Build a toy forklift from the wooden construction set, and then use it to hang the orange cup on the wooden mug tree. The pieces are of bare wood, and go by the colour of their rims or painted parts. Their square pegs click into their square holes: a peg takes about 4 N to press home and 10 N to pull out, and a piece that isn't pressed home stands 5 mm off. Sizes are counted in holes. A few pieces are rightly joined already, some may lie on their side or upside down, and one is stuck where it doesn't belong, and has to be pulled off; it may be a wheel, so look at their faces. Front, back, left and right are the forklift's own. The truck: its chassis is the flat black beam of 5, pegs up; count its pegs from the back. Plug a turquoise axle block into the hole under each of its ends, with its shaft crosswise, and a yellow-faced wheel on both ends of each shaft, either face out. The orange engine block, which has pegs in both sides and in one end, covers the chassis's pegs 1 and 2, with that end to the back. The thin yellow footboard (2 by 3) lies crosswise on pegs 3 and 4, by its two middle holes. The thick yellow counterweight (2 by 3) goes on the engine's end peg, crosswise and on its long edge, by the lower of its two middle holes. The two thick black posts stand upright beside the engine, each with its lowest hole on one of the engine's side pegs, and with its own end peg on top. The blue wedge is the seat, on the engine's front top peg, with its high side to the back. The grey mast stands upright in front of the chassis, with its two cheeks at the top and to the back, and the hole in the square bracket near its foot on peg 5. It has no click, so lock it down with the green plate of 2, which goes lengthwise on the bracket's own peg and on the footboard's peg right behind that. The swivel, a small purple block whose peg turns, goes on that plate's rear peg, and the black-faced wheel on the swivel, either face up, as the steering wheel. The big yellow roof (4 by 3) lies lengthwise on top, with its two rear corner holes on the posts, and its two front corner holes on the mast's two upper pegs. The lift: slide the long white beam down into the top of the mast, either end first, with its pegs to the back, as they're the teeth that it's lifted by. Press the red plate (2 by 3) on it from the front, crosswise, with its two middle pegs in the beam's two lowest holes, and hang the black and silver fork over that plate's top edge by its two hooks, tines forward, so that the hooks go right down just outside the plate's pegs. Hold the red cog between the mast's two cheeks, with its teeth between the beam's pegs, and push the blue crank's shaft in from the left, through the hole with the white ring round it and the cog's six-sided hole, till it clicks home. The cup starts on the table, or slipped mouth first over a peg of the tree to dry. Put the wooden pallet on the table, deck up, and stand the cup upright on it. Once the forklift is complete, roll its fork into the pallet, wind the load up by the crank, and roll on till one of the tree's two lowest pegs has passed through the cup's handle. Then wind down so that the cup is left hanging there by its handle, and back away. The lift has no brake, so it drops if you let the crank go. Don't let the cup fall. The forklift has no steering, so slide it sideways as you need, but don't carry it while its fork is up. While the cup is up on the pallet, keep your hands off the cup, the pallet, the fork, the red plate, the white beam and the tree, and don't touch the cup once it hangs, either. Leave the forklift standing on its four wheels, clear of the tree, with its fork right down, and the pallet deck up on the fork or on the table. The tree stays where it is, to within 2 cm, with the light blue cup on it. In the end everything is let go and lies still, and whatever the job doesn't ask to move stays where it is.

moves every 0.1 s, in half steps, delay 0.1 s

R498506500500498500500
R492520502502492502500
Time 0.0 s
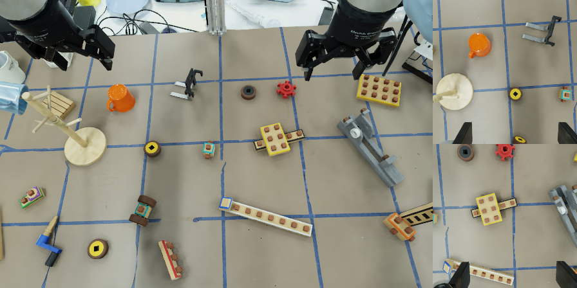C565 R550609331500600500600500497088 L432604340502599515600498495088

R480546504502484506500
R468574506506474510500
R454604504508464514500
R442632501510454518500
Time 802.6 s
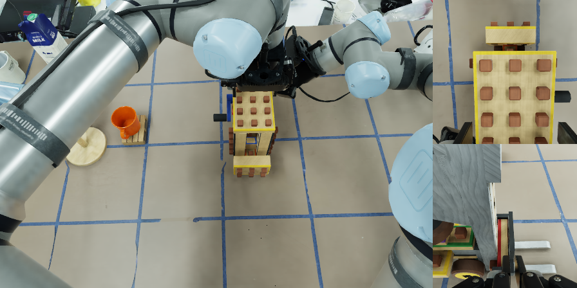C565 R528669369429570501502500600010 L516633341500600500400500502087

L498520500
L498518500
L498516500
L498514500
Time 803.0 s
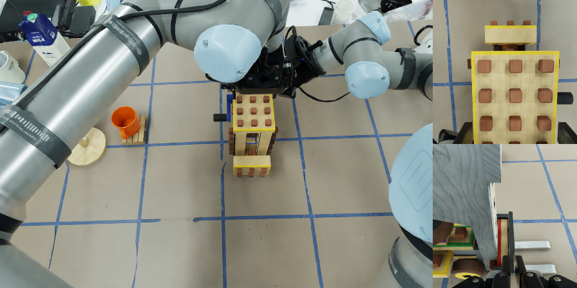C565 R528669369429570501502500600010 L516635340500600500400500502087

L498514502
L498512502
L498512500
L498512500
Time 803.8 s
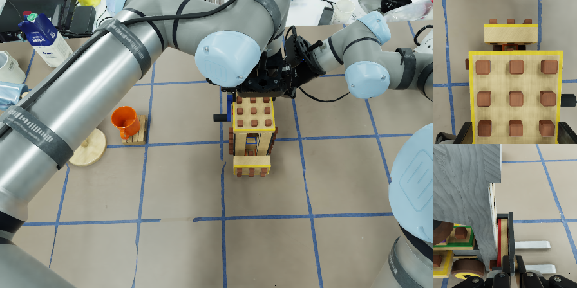C565 R528669369429570501502500600010 L516637340500600500400500502087

L498510500
L498510500
L498510500
L498508500
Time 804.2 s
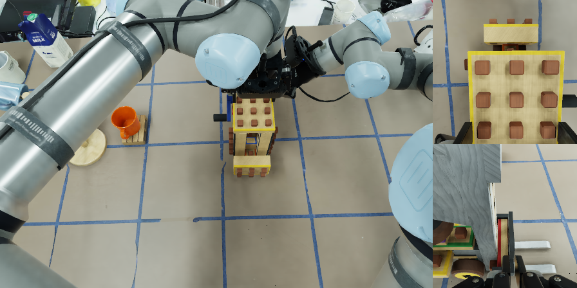C565 R528669369429570501502500600010 L516638340500600500400500502087

L498506500
L498506500
L498504500
hold
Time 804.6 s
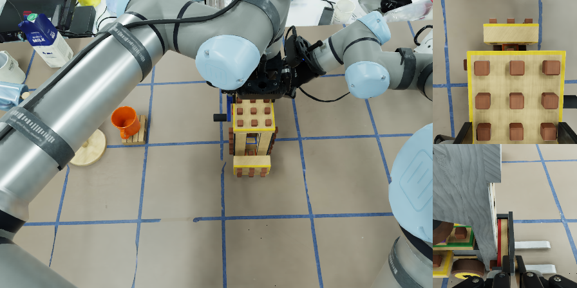C565 R528669369429570501502500600010 L516639340500600500400500502087

hold
hold
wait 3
L500500500500500500460
L500500500500500500460
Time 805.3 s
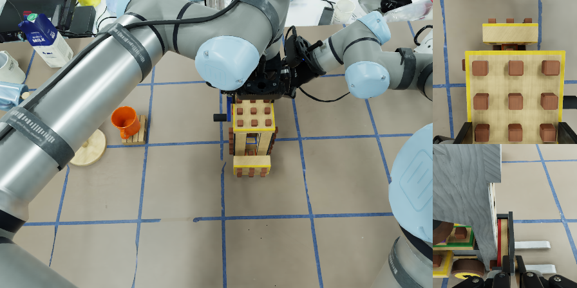C565 R528669369429570501502500600010 L515639340500600500400500501087

L500500500500500500460
hold
L500500500500500500460
L500500500500500500460
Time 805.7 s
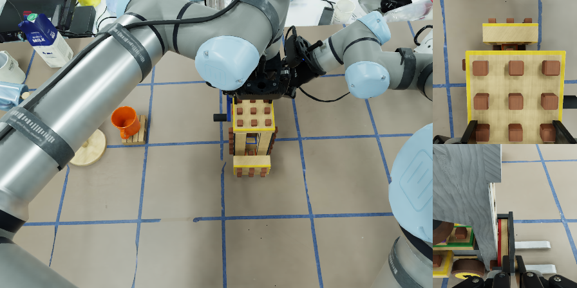C565 R528669369429570501502500600010 L515639341500600500400500501078

L500500500500500500460
L500500500500500500460
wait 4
L502464500
L502428500
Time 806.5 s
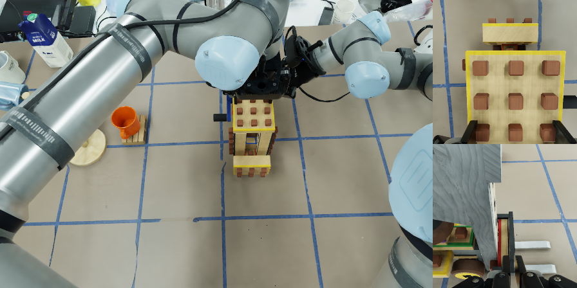C565 R528669369429570501502500600010 L515639341500600500400500501078

L502428500
L504438500
L502458500
L502474500
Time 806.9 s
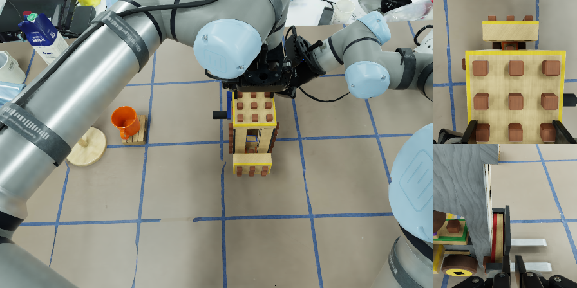C565 R528669369429570501502500600010 L515633341500600499400500501078

L502482500
L502486500
L502488500
L502490500
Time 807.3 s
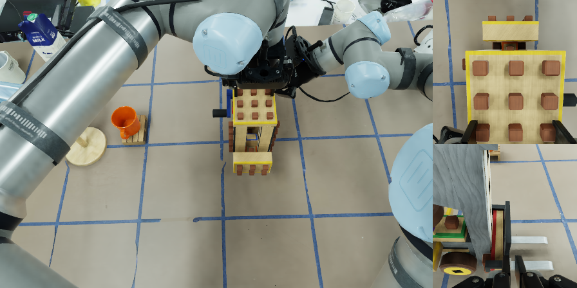C565 R528669369429570501502500600010 L515631341500600499400500501078

L502494500
hold
hold
hold
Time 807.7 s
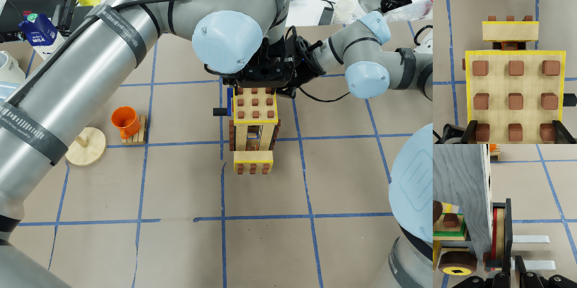C565 R528669369429570501502500600010 L515630341500600500400500501078

hold
R520462500
R538424500
R556386499
R568360499
R574348499
R578342499
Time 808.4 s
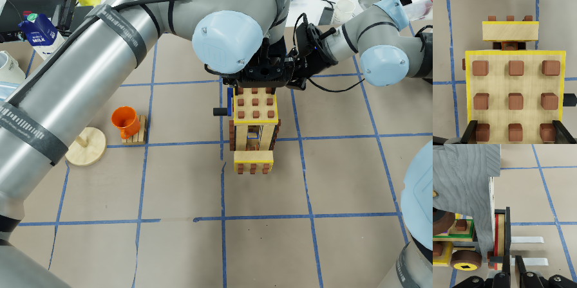C565 R534657369429570501502500600010 L516630341500600500400500501078

R560378499
R542416500
R524450498
R512474500
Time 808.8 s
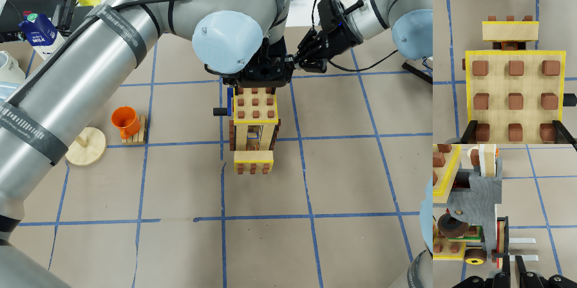C565 R541642369429570501502500600010 L516630341500600500400500501078

R504488500
hold
R496506500
R496510500
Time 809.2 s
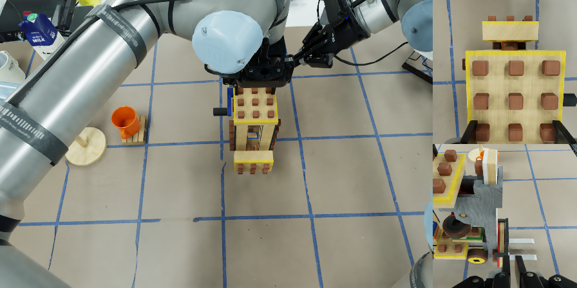C565 R543638369429570501502500600010 L516630341500600500400500501078

R496510500
R496510500
R496508500
R498506500
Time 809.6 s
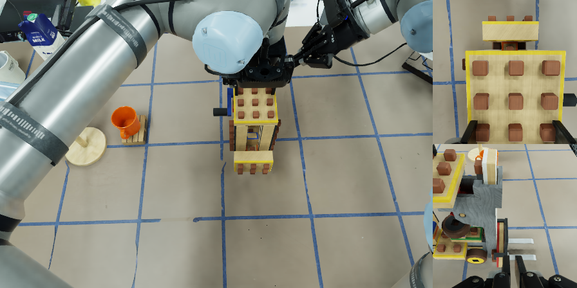C565 R543639369429570501502500600010 L516630341500600500400500501078

R498504500
hold
hold
hold
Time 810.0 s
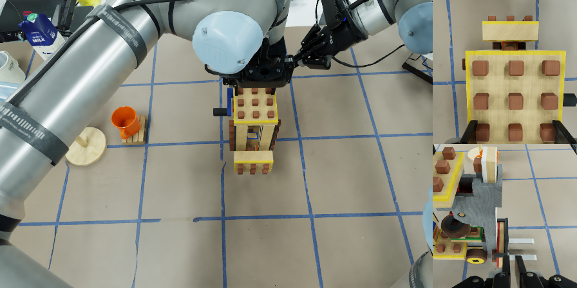C565 R542640369429570501502500600010 L516630341500600500400500501078

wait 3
L494500502500492500490
L488502506500482500490
L480504510500468500490
L474504516500456500490
L466504520502442500490
L460502524502432502490
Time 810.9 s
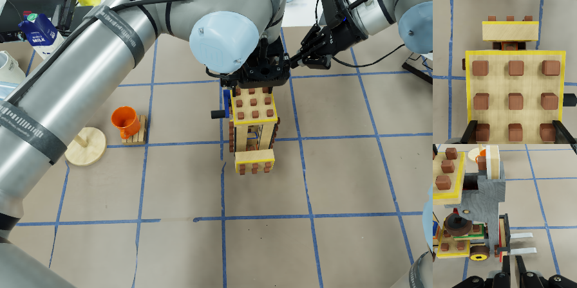C565 R542640369429570501502500600010 L514632342500600499400500490078

L452502526502422502490
L446504529502414502490
L442504531502406502490
L440506531502402502490
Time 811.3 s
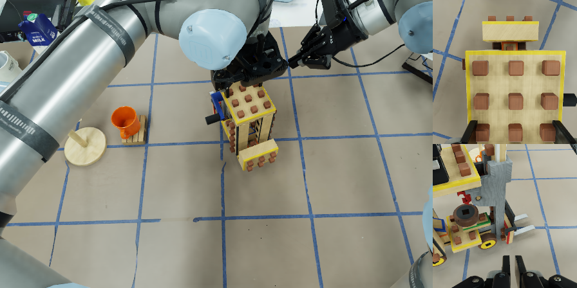C565 R542640369429570501502500600010 L508633345499600499408499460078

L438506531502398502490
L436506531502398502490
L436506531502398502490
L436504529502400502490
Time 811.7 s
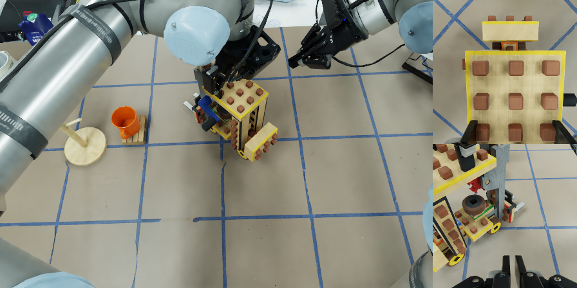C565 R542639369429570501502500600010 L501634348498600499432498426078

L438504527502404502490
L442504525502410502490
L446504521502416502490
L452502518502426502490
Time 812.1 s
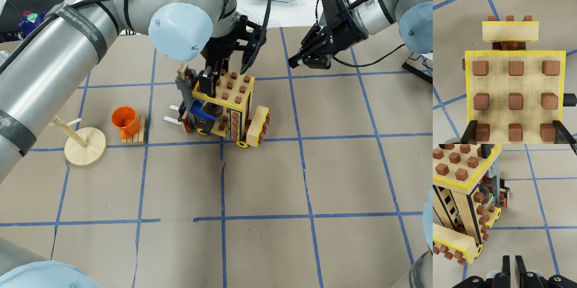C565 R542639369429570501502500600010 L494635351498600499467498406078

L460502516502436502490
L466500512502448502490
L476498510502462500490
L484496506502476500490
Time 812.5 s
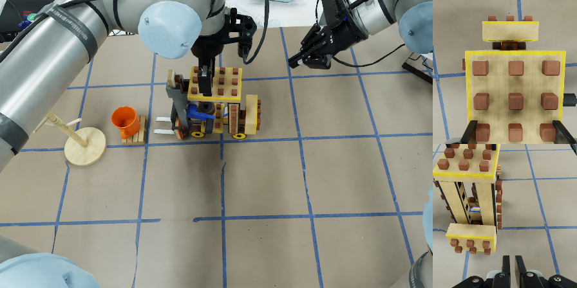C565 R542639369429570501502500600010 L489636353497600498494498400078

L490496504502486500490
L496496502502492500490
L498494500
L498494500
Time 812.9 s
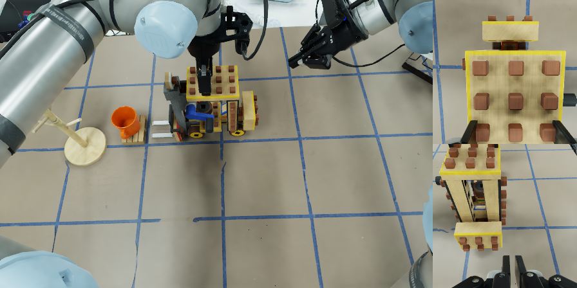C565 R542639369429570501502500600010 L487636354497600499502499400078

L498494500
L500496500
hold
hold
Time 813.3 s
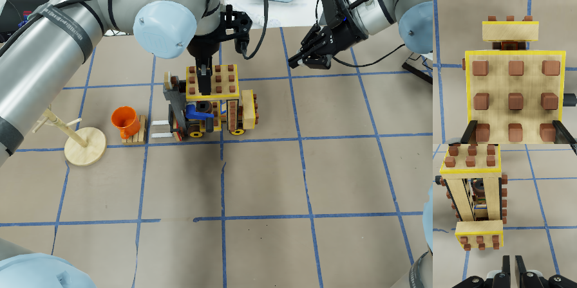C565 R542640369429570501502500600010 L487636354497600499503499400078

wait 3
L500504500
L500504500
L500506500
L500508500
L500510500
L500510500
L500512500
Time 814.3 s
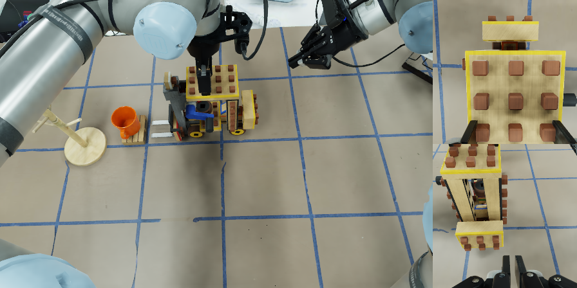C565 R542640369429570501502500600010 L487636354497600499503500400078

L500512500
L500512500
L500512500
L500510500
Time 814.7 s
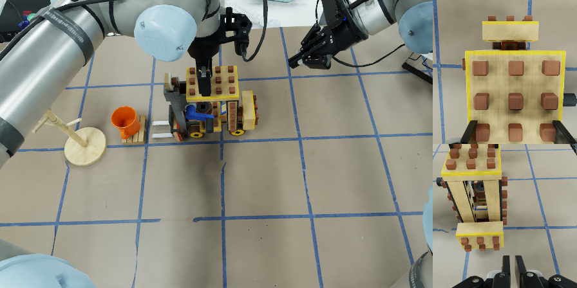C565 R542640369429570501502500600010 L487637354497600500503500400078

L500510500
L500510500
L500512500
L500512500
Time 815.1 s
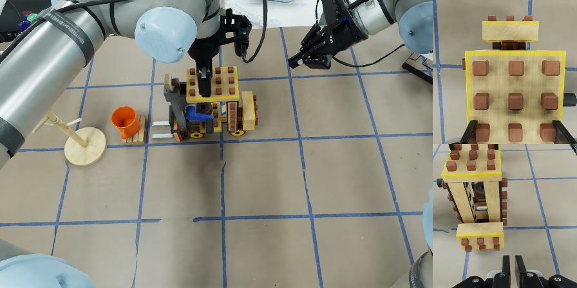C565 R542640369429570501502500600010 L487638354497600500503500400078

L500512500
L500512500
L500512500
L500512500
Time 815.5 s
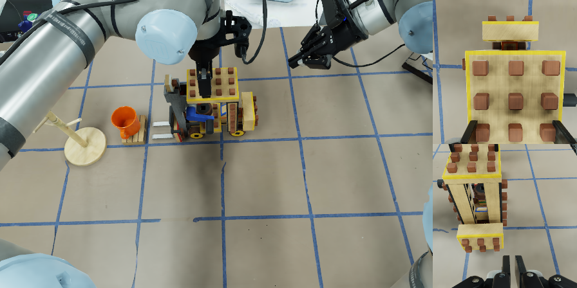C565 R542640369429570501502500600010 L487639354497600500503500400078

L500512500
L500514500
L500512500
L500512500
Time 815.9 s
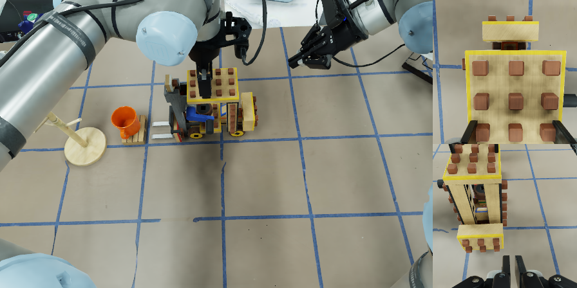C565 R542640369429570501502500600010 L487639354497600500503500400078

L500510500
L500500500
hold
hold
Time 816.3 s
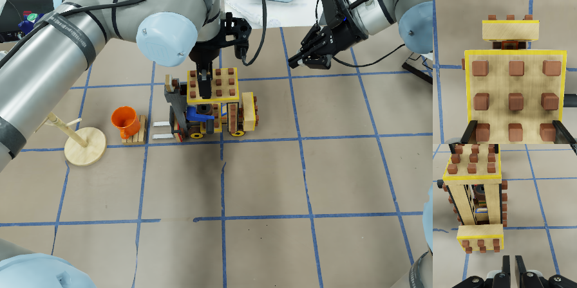C565 R542640369429570501502500600010 L487639354497600500503500400078

hold
hold
hold
hold
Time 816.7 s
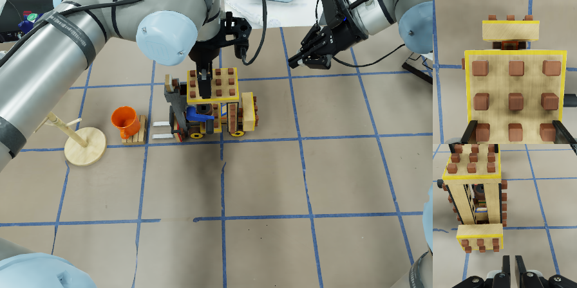C565 R542640369429570501502500600010 L487639354497600499503500400078

hold
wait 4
L500502500502500500514
L500502500502500500507
L500502500502500500507
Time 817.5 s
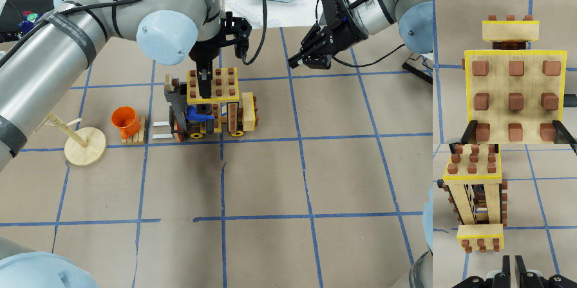C565 R542640369429570501502500600010 L487639354497600499503499400078

L500500500500500500507
L498500500500500500507
hold
hold
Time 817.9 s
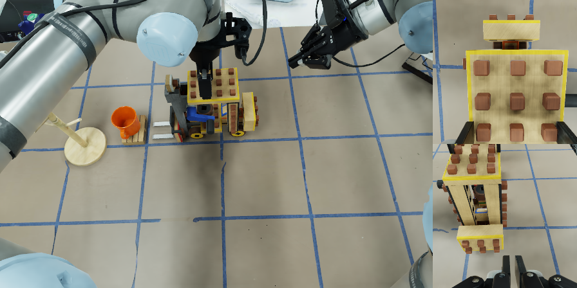C565 R542640369429570501502500600010 L487639354497600500503500400084

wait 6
L502468500
L502438500
L504440500
L502450500
L502470500
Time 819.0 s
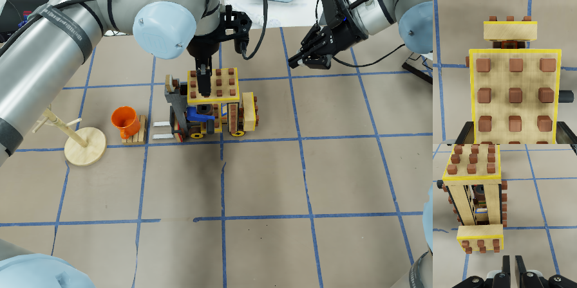C565 R542640369429570501502500600010 L487635354497600499503499400084

L502484500
L502492500
L502494500
L502496498
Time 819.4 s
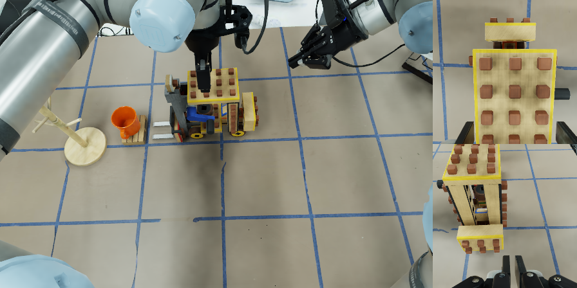C565 R542640369429570501502500600010 L487632354497600499503500400084

hold
hold
hold
hold
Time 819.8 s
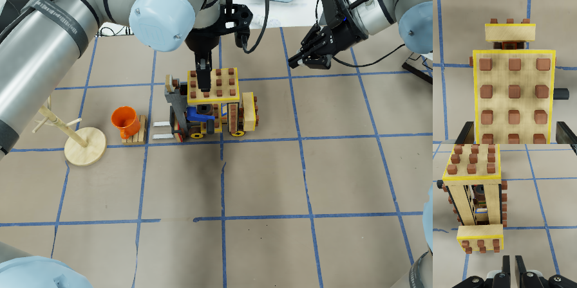C565 R542640369429570501502500600010 L487632354497600500503500400084

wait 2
R494508496498498496500
R478530484496496484500
R456560470494492468500
R434590459493490450500
R419610451495490436500
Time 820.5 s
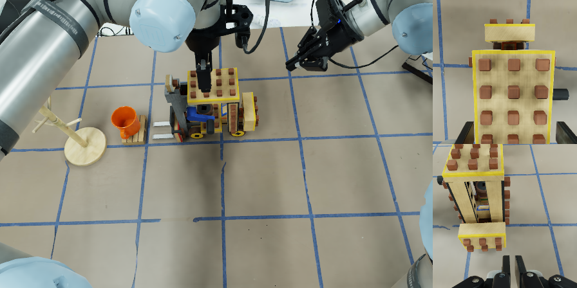C565 R540642367433574499500501600010 L487632354497600500503500400084

R415614451499492428500
R420606457505496426500
R432588465509498434500
R448564475509500448500
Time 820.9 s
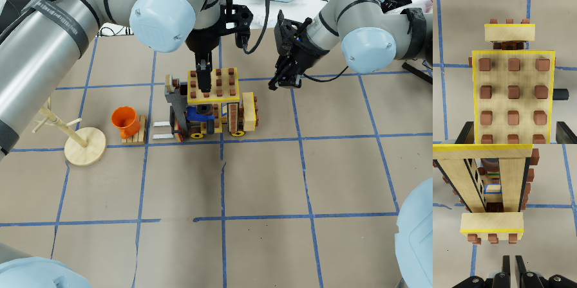C565 R530656361456590496497503600010 L487632354497600500503500400084

R466540484508502466500
R480522490506502480500
R490512494504502490500
R494506498
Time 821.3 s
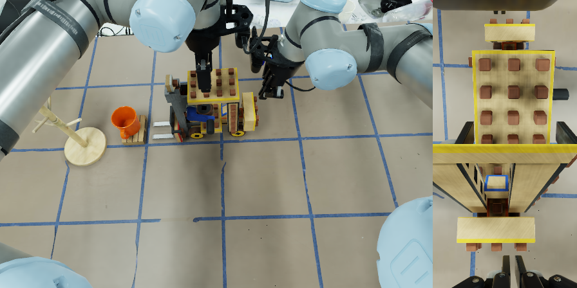C565 R525661359472596500497500600010 L487632354497600500503500400084

R498504498
hold
hold
hold
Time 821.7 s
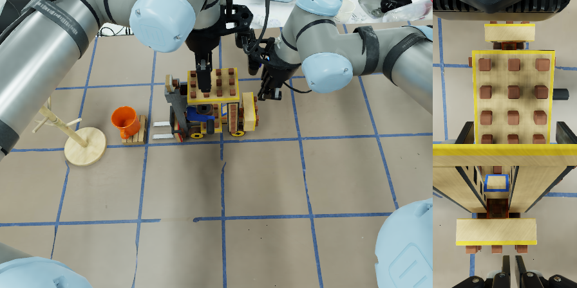C565 R525662359474597500498499600010 L487632354497600500503500400084

hold
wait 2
R500506500498500500540
R498514500498500500540
R498522498498500498540
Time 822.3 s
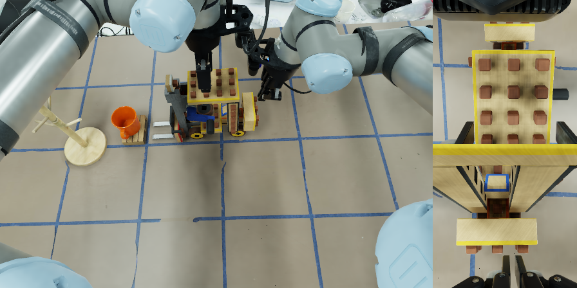C565 R525662359474597500498499600010 L487632354497600500503500400084

R498528498498500498540
R498530498500500498534
R498526498500500498518
R498524498
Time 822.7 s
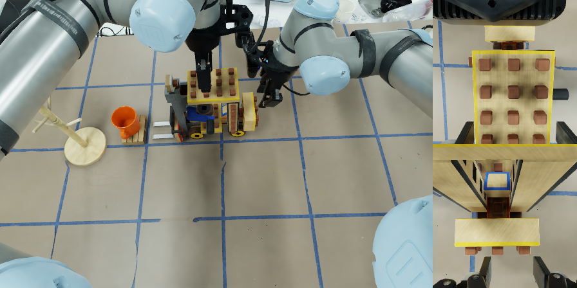C565 R524665359475597500498499600049 L487632354497600500503500400084

R496524500
R496522500
R496522500
R496520500
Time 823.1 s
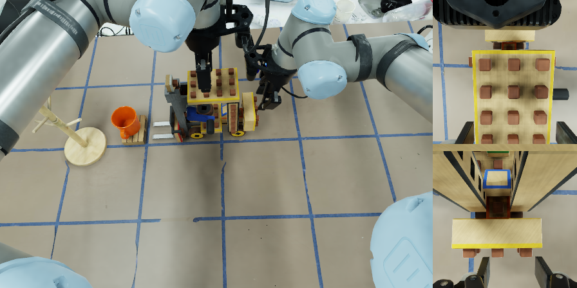C565 R524667359475597500498499600051 L487632354497600500503500400084

R496520500
R496518500
R496518500
R496516498
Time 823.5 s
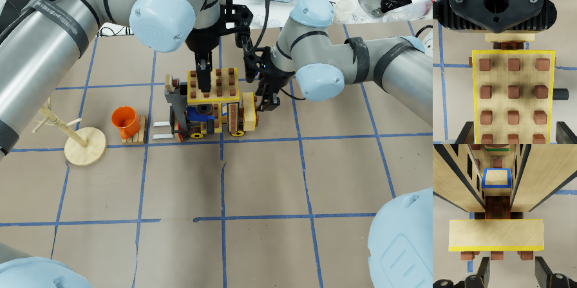C565 R524668359475597500498499600051 L487632354497600500503500400084

R498516498
R498514498
R498514500
R498514500
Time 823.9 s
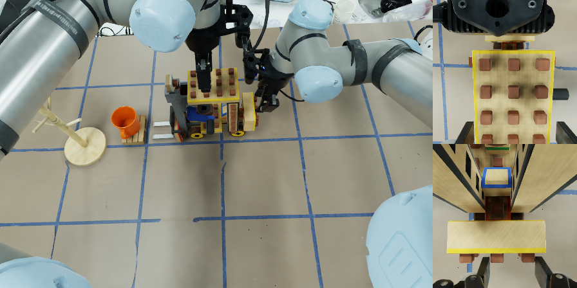C565 R523670358475597500498499600051 L487632354497600500503500400084

R498514500
R498514500
R498514500
R498514500
